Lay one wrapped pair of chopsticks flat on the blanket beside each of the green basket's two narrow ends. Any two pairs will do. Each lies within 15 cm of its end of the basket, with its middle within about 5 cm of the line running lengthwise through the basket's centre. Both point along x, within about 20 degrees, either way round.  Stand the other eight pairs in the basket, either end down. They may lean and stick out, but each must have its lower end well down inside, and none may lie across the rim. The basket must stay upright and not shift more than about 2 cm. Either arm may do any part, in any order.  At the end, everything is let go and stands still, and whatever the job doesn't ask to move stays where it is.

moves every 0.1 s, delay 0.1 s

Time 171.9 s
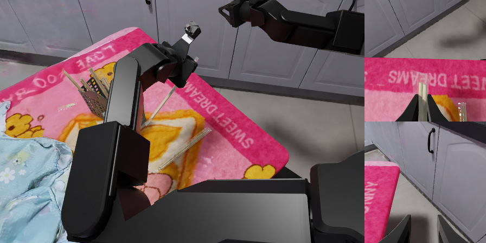C555 R530628459439536571576500565025e632616418 L502622386549561562571513431008e465595282

L456474498511491486500
L456476498512491487500
L455478499512491487500
L457483498511491486500
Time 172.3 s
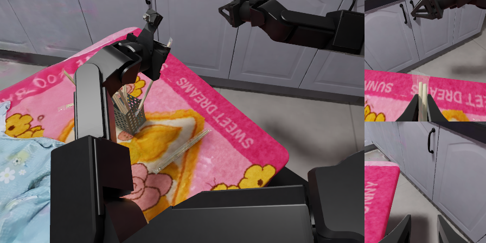C555 R530628459439536571576500565025e632616418 L487607385552538576579512440008e464594275

L456485499511491486500
L459493497511491486500
L459498497511491486500e507520497
L466517495510492486500e511528498
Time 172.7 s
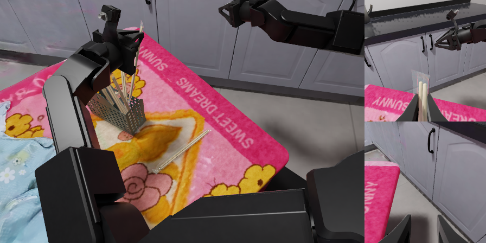C555 R530628459439536571576500565025e632616418 L472597384550512586586508449008e465596271

L470528497511492485500
L486543498504496490500
L497548501500498494500
L502545500499500497500
